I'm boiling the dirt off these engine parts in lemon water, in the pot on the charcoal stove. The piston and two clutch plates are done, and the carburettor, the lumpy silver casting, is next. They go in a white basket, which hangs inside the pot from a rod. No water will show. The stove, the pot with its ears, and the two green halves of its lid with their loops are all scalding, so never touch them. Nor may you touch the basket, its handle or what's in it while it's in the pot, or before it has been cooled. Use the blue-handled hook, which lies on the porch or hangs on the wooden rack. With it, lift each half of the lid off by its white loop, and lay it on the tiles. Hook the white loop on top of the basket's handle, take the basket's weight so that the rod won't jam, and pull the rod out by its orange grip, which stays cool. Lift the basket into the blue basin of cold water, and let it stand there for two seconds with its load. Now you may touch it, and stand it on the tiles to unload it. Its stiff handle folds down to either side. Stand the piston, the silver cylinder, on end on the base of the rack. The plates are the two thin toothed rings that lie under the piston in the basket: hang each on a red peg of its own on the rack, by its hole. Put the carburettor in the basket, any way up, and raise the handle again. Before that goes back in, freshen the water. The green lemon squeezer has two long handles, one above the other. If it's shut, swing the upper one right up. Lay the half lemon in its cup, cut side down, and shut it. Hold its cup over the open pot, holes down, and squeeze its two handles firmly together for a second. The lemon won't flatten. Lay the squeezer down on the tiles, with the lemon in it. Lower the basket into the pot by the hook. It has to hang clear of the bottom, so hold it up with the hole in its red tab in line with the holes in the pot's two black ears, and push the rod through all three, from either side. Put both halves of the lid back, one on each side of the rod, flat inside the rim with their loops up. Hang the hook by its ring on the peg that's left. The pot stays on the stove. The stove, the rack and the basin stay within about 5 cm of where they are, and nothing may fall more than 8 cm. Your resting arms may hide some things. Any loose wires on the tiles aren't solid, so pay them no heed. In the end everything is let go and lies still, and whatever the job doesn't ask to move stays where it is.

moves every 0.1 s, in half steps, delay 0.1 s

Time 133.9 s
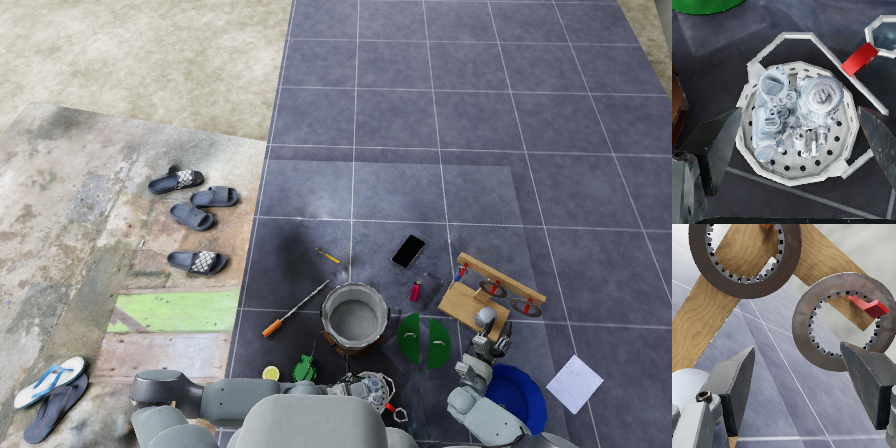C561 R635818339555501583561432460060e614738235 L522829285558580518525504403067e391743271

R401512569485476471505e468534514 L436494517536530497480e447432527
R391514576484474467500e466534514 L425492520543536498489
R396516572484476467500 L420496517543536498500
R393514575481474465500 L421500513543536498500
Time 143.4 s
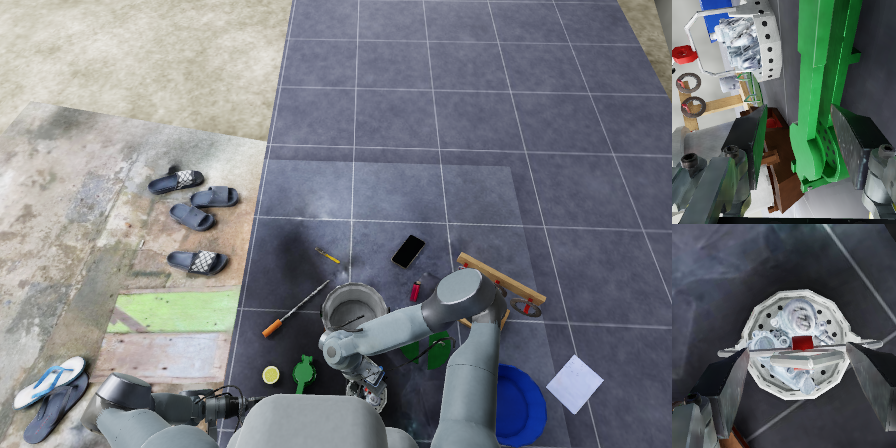C561 R525825286528594479442499419063e573697315 L456849278593535514464593506041e378732266

hold
hold
R499486502
R497472505
R490444509e480434513
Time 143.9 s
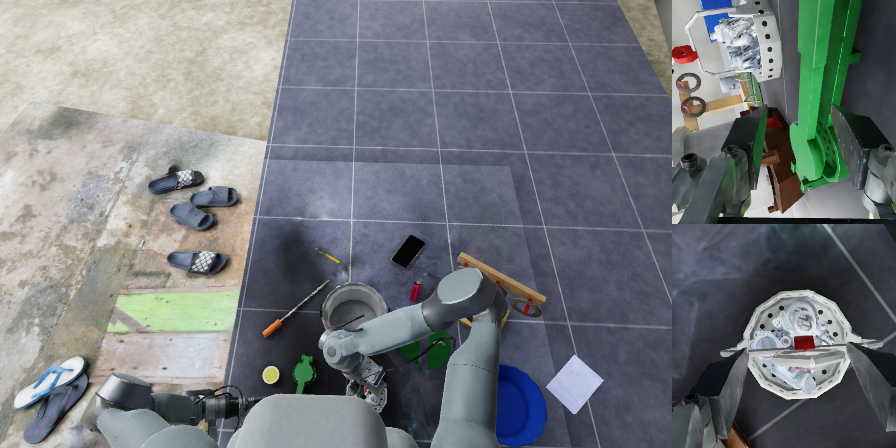C561 R525823286528594479442499419063e573694315 L456849278593535514464593506041e378732266

R482422512e477412514
R487432515
R492454510
R494478501
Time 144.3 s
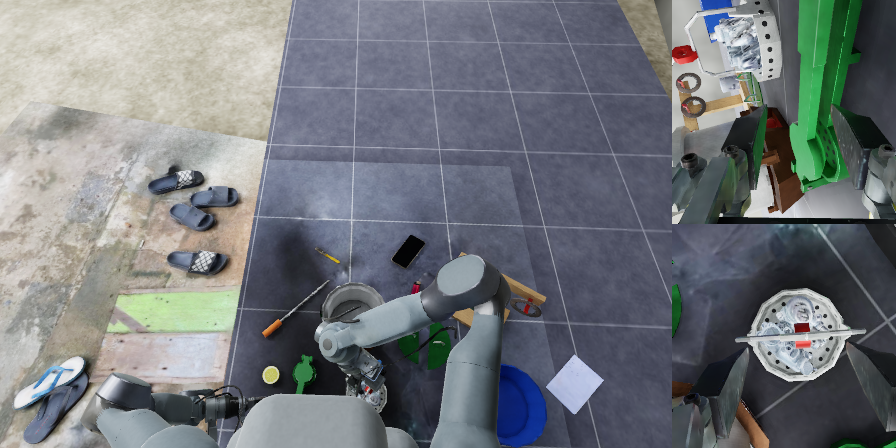C561 R523811288528594479441500419063e570683317 L456849278593535514464593506041e378732266

R497492503e490486502
Re492492502
hold
hold
